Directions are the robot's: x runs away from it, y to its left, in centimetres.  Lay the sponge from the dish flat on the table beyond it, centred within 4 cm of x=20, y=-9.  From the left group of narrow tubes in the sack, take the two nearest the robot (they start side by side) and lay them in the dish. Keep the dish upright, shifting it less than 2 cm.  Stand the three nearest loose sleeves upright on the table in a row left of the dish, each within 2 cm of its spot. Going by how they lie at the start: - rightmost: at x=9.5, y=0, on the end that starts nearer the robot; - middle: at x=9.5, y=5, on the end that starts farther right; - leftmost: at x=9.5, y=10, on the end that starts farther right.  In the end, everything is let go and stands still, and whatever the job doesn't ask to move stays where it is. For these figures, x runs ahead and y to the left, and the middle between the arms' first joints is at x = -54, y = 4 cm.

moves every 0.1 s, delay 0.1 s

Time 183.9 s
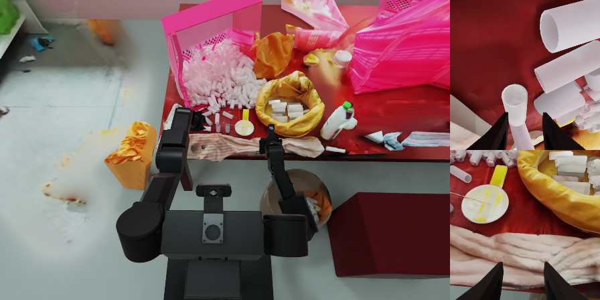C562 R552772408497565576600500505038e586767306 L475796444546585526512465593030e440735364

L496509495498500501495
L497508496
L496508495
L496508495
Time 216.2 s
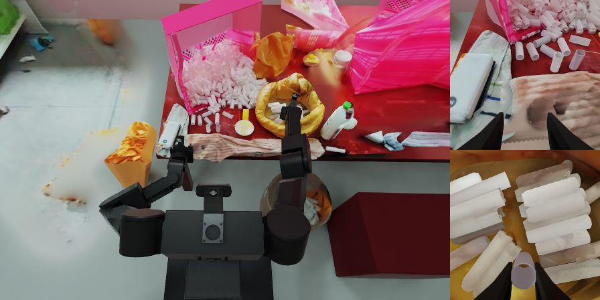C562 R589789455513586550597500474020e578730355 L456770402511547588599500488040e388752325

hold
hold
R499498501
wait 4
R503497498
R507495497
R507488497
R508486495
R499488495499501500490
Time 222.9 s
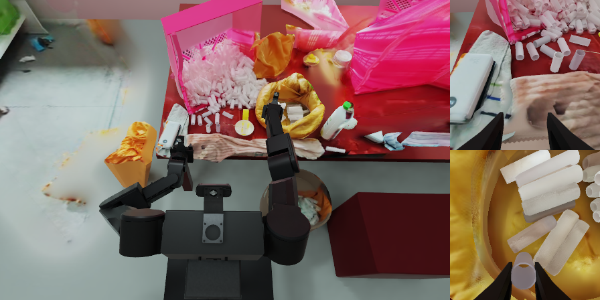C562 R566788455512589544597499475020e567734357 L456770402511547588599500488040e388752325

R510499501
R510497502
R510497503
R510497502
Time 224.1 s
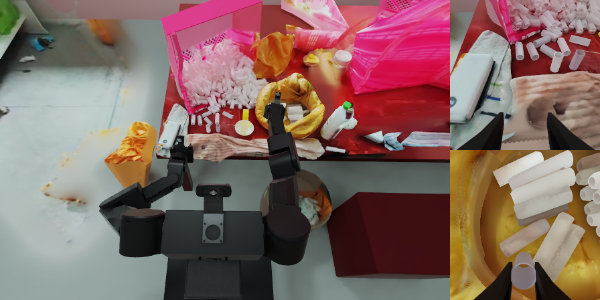C562 R568789455512589544597499475020e568732358 L456770402511547588599500488040e388752325

hold
hold
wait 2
R501500497
R503500495
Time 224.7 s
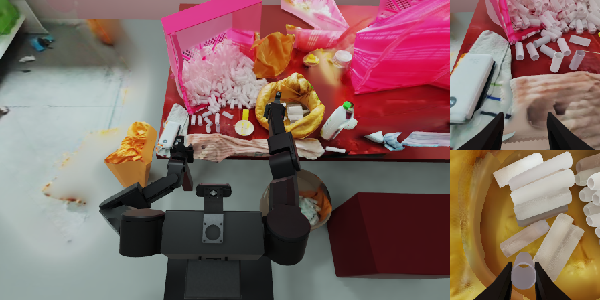C562 R569788455512589544597499475020e569732357 L456770402511547588599500488040e388752325

R504501493
R501504491
R497508492
R497506493
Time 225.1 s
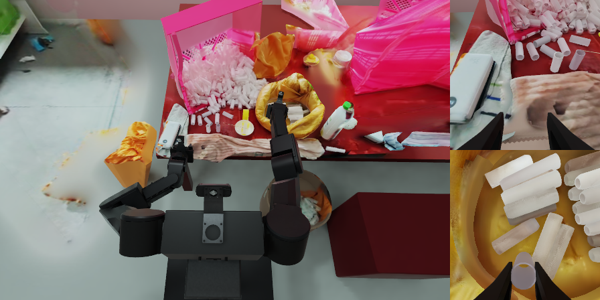C562 R571787454513589544597499474020e571734356 L456770402511547588599500488040e388752325

R498504492
R499505493
R501507492
R500506491
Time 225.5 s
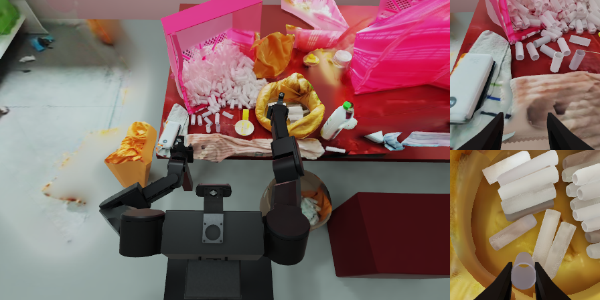C562 R572787452512589544597499474020e573736354 L456770402511547588599500488040e388752325

R499505492
R498506494
R496505496
R495505497
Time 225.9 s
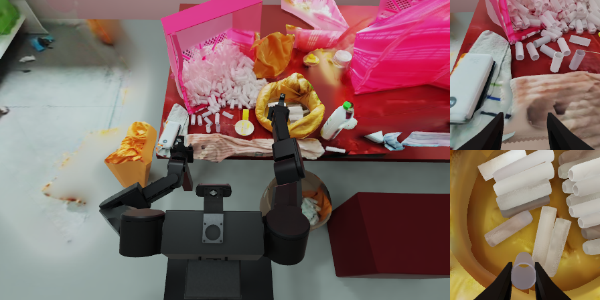C562 R572787451513589544597499474020e574737353 L456770402511547588599500488040e388752325

R496506497
R496506496
R496505496
R497504498
hold
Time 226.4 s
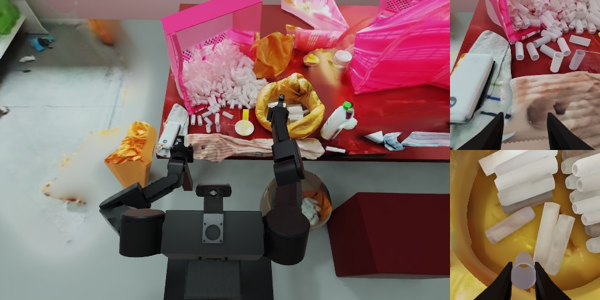C562 R572788450512589544597499475020e574738352 L456770402511547588599500488040e388752325

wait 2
R502499499
R504499498
R505499497
R509501495
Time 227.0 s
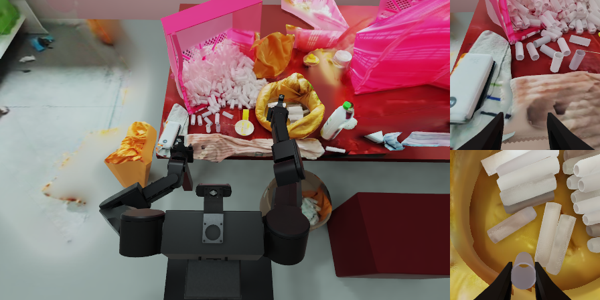C562 R571788450512589545597500475020e574739352 L456770402511547588599500488040e388752325

R508502496
R505502497
hold
hold
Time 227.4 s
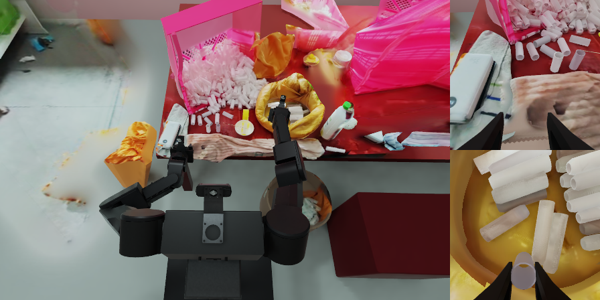C562 R573788449512589545597499475020e575739351 L456770402511547588599500488040e388752325

R502501499
R502501499
R502501499
R502501499
hold
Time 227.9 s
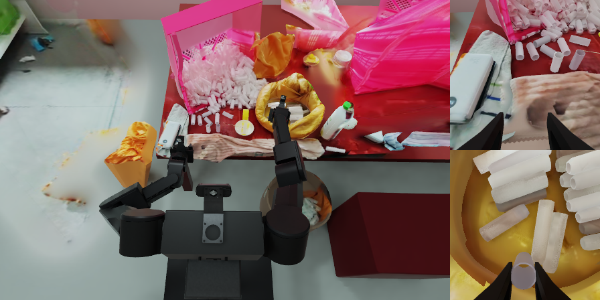C562 R573788449512589544597499475020e575740350 L456770402511547588599500488040e388752325

hold
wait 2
R501500499
R503500497
R503500497
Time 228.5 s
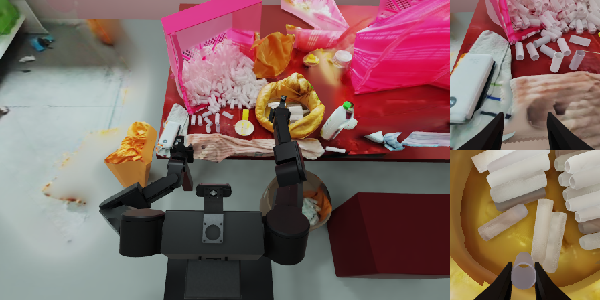C562 R574788448512589544597499475020e576740350 L456770402511547588599500488040e388752325

R502501498
hold
hold
hold
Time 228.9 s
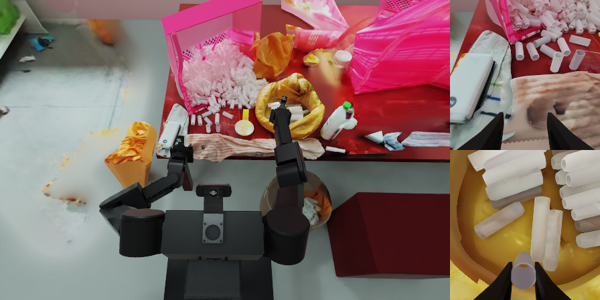C562 R575788448512589544597499475020e576740350 L456770402511547588599500488040e388752325

hold
R497498503
R495496506
R497490509
R503484510
R505471512
R507463510
R498457508502498500490
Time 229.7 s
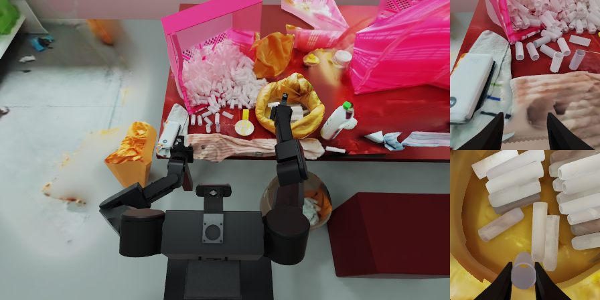C562 R575784449512590543597500474020e577738351 L456770402511547588599500488040e388752325

R493451506504496499490
R468457503505492499490
R447465499505490499490
R433481493504488498490
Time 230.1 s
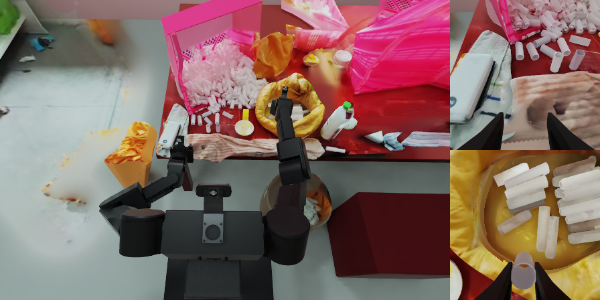C562 R570770449508589544598501479020e578737351 L456770402511547588599500488040e388752325

R422496488502487499490
R421506485501487499490
R426504487502487498490
R431506490502488499490
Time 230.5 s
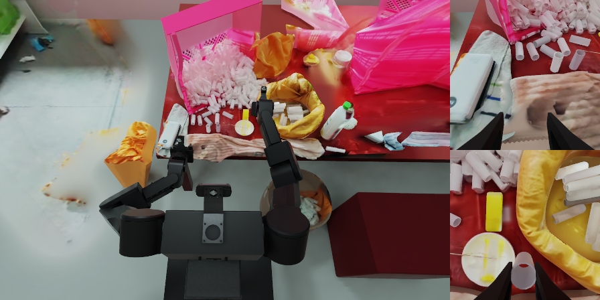C562 R541768445501588547600501496020e568742352 L456770402511547588599500488040e388752325

R434510491502489499490
R438516491501490499490
R440519491500490499490
R454524494500493498490
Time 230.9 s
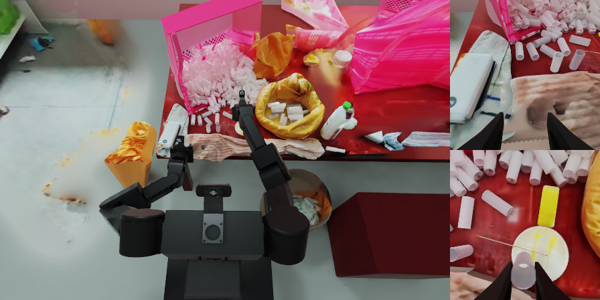C562 R519771443494587550600502508020e559745352 L456770402511547588599500488040e388752325

R468530495499495497490
R485539495497498497490
R494543496497500497490
R498530497498500498490
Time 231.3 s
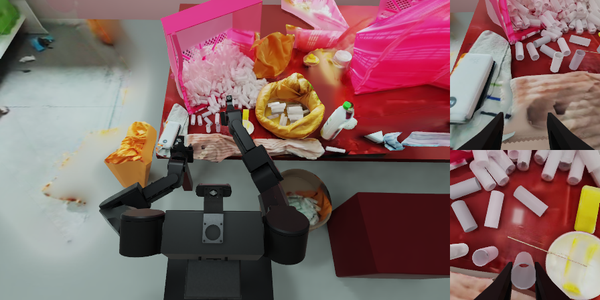C562 R508780443492586551599502513020e552747352 L456770402511547588599500488040e388752325

R497516496498499498490
R496505499
R497503500
R497503500
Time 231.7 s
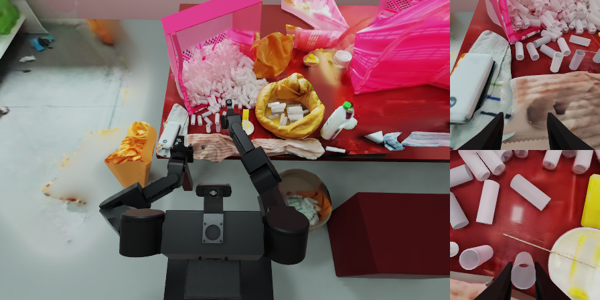C562 R508785442492586550599502513020e551748351 L456770402511547588599500488040e388752325

R497502500
R497501500
R498500500
R499500501
